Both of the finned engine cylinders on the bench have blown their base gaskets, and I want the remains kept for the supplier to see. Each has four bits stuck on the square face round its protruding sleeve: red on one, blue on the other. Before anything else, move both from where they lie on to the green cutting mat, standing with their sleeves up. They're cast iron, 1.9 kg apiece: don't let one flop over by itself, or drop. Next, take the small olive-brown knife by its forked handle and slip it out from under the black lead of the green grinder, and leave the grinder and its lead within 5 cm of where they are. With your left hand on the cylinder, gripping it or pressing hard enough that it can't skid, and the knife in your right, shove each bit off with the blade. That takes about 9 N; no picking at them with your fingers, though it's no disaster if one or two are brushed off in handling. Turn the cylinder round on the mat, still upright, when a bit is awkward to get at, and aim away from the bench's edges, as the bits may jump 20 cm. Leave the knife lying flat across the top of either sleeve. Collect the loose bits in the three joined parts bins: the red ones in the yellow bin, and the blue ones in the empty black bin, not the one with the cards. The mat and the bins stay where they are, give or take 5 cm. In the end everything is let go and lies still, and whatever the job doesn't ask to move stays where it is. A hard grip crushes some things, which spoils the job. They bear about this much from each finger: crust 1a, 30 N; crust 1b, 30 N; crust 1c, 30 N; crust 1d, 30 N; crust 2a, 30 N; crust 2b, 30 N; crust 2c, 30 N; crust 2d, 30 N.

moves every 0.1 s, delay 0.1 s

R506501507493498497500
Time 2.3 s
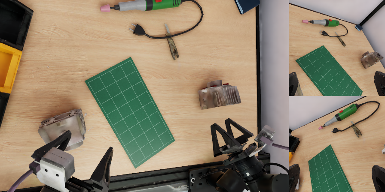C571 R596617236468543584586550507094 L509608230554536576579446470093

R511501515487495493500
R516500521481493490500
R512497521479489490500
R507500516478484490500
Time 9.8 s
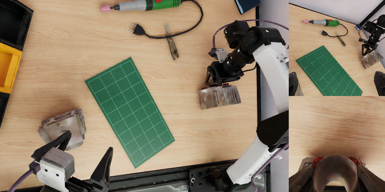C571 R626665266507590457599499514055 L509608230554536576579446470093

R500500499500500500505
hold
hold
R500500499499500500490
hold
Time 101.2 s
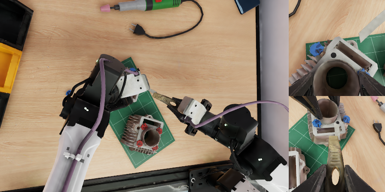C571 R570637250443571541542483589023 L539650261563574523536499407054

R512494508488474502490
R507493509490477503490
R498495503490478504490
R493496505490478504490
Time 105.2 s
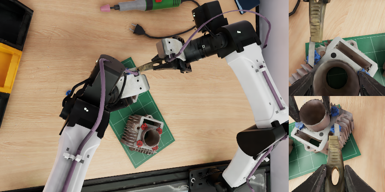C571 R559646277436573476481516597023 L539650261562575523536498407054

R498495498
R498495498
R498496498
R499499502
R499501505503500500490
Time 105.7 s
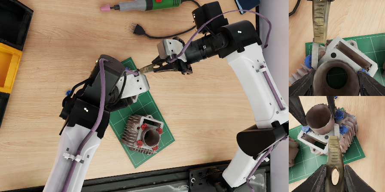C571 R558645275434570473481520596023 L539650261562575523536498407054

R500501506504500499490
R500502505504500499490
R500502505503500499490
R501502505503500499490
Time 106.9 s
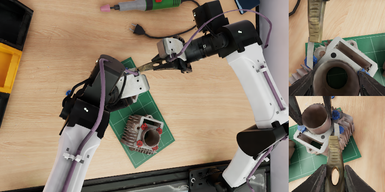C571 R558645276435571475481516597023 L539650261562575523536498407054

hold
R499502498
R499504497501499499490
R498505497
R498507496501498499490
R497505496
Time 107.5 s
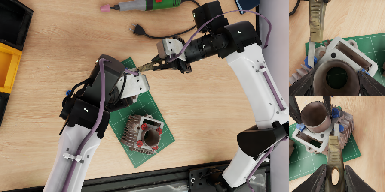C571 R558646276435572476481516597023 L539650261562575523536498407054

R497503496
R492503496
R485502496
R471499496
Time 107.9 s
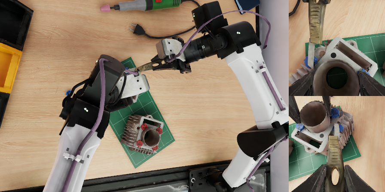C571 R558646276435572476481514597023 L539650261562575523536498407054

R459496496
R464497498
R473504497497501500490
R490516498494502499490
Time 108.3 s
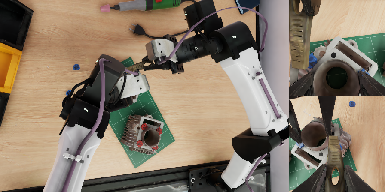C571 R547640275436574479477508597023 L539650261562575523537498407054

R511518501493502499490
R525516503493502499490
R533515502493501499490
R530515501494501500490
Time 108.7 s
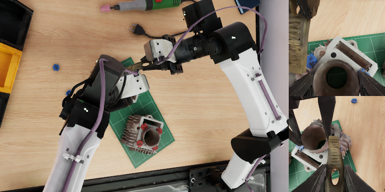C571 R551641276436574479479510597023 L539650261562575523537498407054

R527511499494500502490
R520508496494498503490
R517501496496498504490
R516500497495498505490
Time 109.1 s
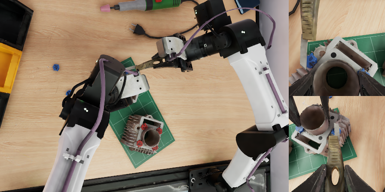C571 R559643277436574478480512597023 L539650261562575523537498407054

R514499498496499505490
R511499497496499506490
R508499497496499506490
R508499497496499506490
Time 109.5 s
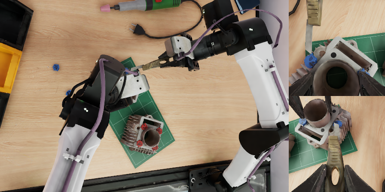C571 R563642278435573478480512597023 L539650261562575523537498407054

R508499496495499505490
R507500497495500505490
R504500497495500504490
R501501497496500504490
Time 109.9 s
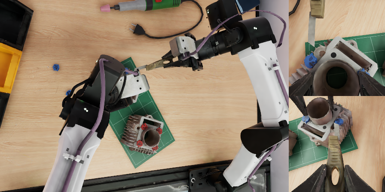C571 R565641278434571477479512597023 L539650261562575523537498407054

R500501497496500504490
R499502498496500504490
R499502498496500504490
R500502498496500503490
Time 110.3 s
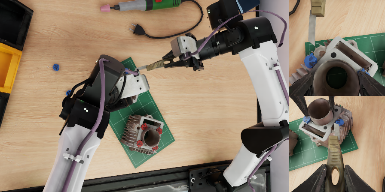C571 R565641278433570476479513597023 L539650261562575523537498407054

R500504499497500502490
R500505500
R500506500
R500505500
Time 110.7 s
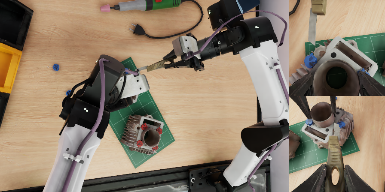C571 R565641277431568474478515597023 L539650261562575523537498407054

R500502500
hold
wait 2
R506498496503501500490 L501499500500504500490
R511497491505501500490 L501498499500508500490
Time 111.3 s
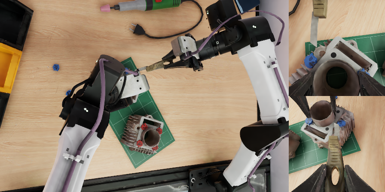C571 R565642277432568474478516596023 L539650261562575523536498407054

R516495486508501500490 L502497499500515500490
R517485488513501500490 L503495499500520499490
R517480492517501501490 L504495497501525498490
R517482492518501500490 L505495496502528497490
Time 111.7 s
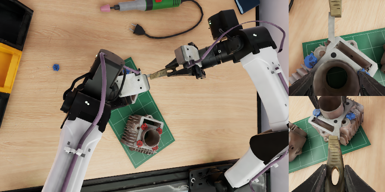C571 R570642271431568476480515597023 L538650261562577514526496404054

R515489489518501499490 L506495496502530496490
R513493485518501499490 L508495496502531495490
R510494484520501498490 L508495494503532495490
R509493484521502498490 L509495493503532494490
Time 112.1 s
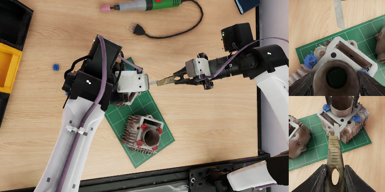C571 R574640264430569483481504598023 L538649261563578498505494400054

R502495487521502498490 L508496491503532494490
R495498487520503498490 L508496490502532494490
R488501488518503497490 L507497489501532494490
R484502487517504497490 L506497488501532494490
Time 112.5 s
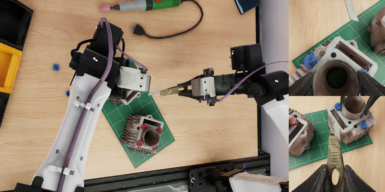C571 R575639256429570494482490598023 L540649262561577484480496402054

R480503491516504498490 L504498487500528494490
R481503496514505498490 L503498485500523495490
R483504501513505499490 L502498485499519496490
R486503505511506499490 L502498485499516497490
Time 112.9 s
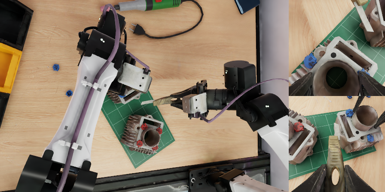C571 R569641250429571501481481596023 L541650262559576474463497407054

R489503507508505499490 L501499486499514498490
R490501509507505499490 L501499486499512498490
R490501509506504499490 L501499487498511498490
R490504508505504498490 L501499487498510499490
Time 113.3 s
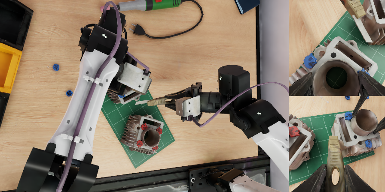C571 R566642250429571504483477596023 L541650262559575471457498410054

R491506506504504498490 L501499487498510499490
R492508506504504498490 L501499487498509499490
R494508505503504498490 L501499487498509499490
R497508505503503498490 L500499488498509500490
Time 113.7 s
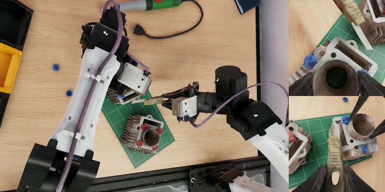C571 R564642251429570506483475595023 L541650261558575468453499412054

R498506505502503498490 L500499490498507500490
R499506505502503498490 L500499492498504501490
R499507505502503498490 L499499494
R499506505502503498490 L498499496
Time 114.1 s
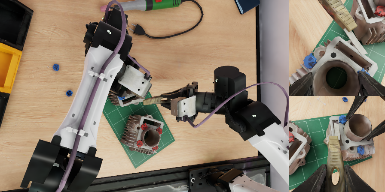C571 R563642251429571506484475595023 L542650260556574464447499415054

R499505504502503498490 L498499497
R499504502 L498499497
R500502502 L498499498
L498499498
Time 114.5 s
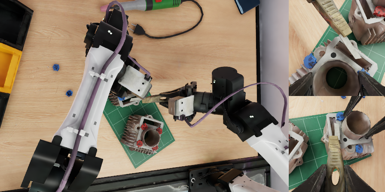C571 R563644252431572509485474595023 L542650259556574464447499415054

L498499498
L498499498
L498499498
L498499498
L498499498
L498499498
L498499498
R499502501 L498499498
R498505502 L498499498
R496507504500501501490 L498499498
R495510505 L498499498
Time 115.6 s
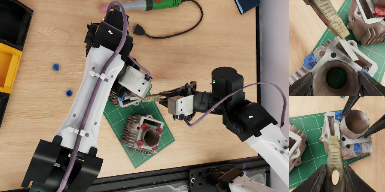C571 R563644252431572510486473595023 L542650259556574464447499415054

R496508504 L498499498
R497505503 L498499498
R491502502 L498499498
R485502501 L498499498
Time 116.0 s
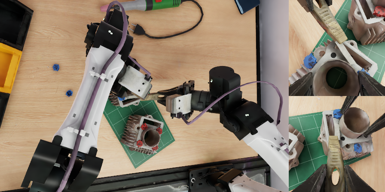C571 R562646253430571511487473595023 L542650259556574464447499415054

R471499500 L498499498
R461495501 L498499498
R469494504 L498499498
R478494506
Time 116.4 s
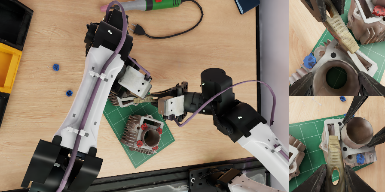C571 R554646251431572508485474595023 L541650259556575464446499416054

R506494506
R525491508502503501490
R534489507502502501490
R528489501 L499500498
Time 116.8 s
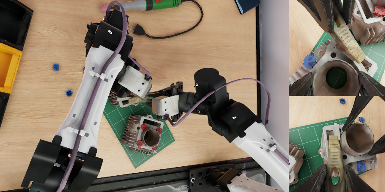C571 R556646253431571510488475596023 L541650259556575464447499415054

R523491496502498501490
R519491496502497503490 L499500498
R519490495502497504490 L499500498
R517489495501497505490 L499500498
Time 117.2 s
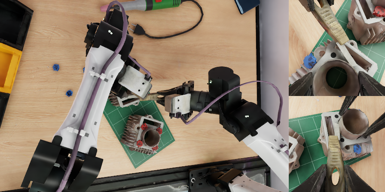C571 R563645253431572511489475596023 L541650259556575464447498415054

R512489494501497505490 L499500498
R509490493501496505490 L499500498
R509491493501496504490 L499500498
R509490494501497504490 L499500498
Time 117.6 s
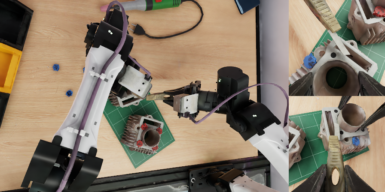C571 R567644253429570511490474596023 L541650259556575464447498415054

R509490494501497504490 L499500498
R507491494501497504490 L499500498
R504492494501497503490 L499500498
R502493494500497503490 L499500498
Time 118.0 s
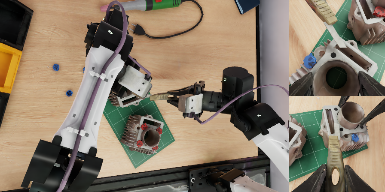C571 R569643253428569511490474596023 L541650259556574464447498415054

R501493494500497503490 L499500498
R500493495500497503490 L499500498
R501493495501498503490 L499500498
R501493496 L499500498
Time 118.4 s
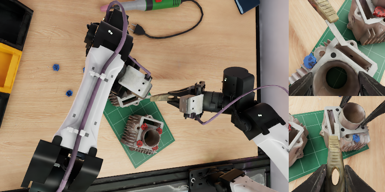C571 R570643252427568510489474596023 L541650259556574464447498415054

R500495497 L499500498
R499497499 L499500498
L499500498
hold
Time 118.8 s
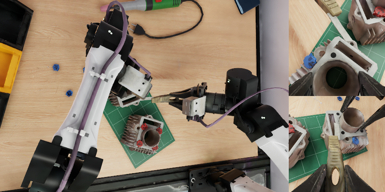C571 R570641252426566510489473596023 L541650259556574464447498415054

R500502501 L499500498
R500502501
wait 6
R514496500499500499490 L499500499499500500514
R528491499498499499490 L499499499499500500506
R540486498497499499490 L500500501
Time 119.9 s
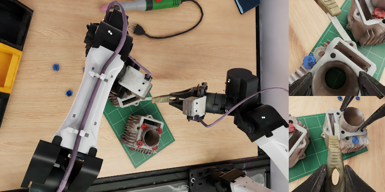C571 R573642252427567510489474596023 L541649258556573461450493414064

R530484498 L501501506505503498495
R527485488494495498490 L501502507506504498509
R528488479487493497490 L501502508507504498509
R526489480486493497490 L501502509508504498506
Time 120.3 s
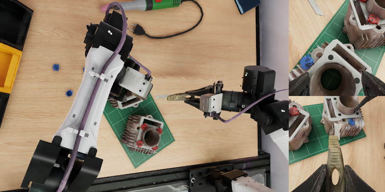C571 R583638252428569507489479597023 L541648256556572459451489414069

R532493477482494496490 L502503512509504497510
R532497469478492495490 L502503512509504497510
R535496464474491494490 L497490517509503498512
R539495463473491493490 L493477523510502498506
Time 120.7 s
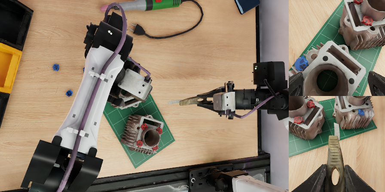C571 R594637249431572493485495599023 L541648255555572458448490415080

R529496467479492493490 L492478522509501498500
R517496472485493495490 L491479515505496500500
R507495478491494497490 L490482509502491502500
R503495485494496497490 L496482504503484502500
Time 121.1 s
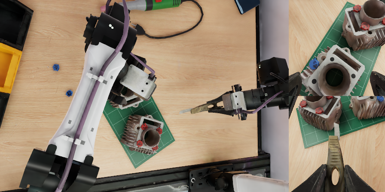C571 R600637244434572480481510598023 L540639257556572460447495415083

R503496490496497498490 L501481501504477501500
R503496492497498498490 L505486498505472501500
R502497493497498498490 L512491505507469500500
R501498495498499498490 L517497510508469499500
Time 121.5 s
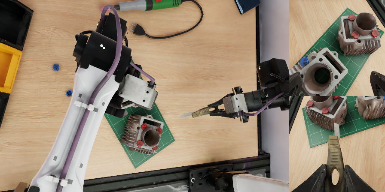C571 R601636242435573477479512597023 L538632249561574471466491406083

R501499497 L521501512508468499500
L520502514508468499500
L518502516509466499500
L517501518510466499500
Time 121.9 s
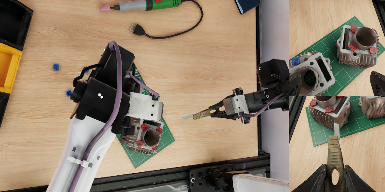C571 R602636241437573475478514597023 L541632242565575485490489401083

L517500519510465499500
L518499520510464499500
L517497521510463499500
L516496520510463499500
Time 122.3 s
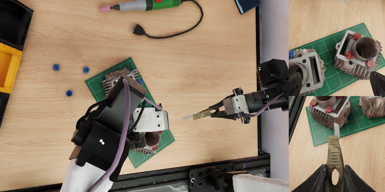C571 R602636241437573475478514597023 L544633237563577502515490402083

L516494521510462498500
L515494520511461497500
L515493520511461497500
L514492519511460496500
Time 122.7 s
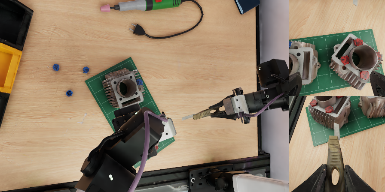C571 R602636241437573475478514597023 L547634231556581519540493409083

L515489520511460495500
L514489519511459494500
L513488518511459494500
L513488517512459493500
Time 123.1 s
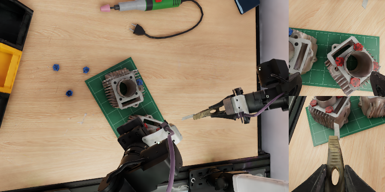C571 R602636241437573475478514597023 L550634227546582534563497422083

L512487515512459493500
L512487514511458493500
L513486514511458493500
L515485513511458493500
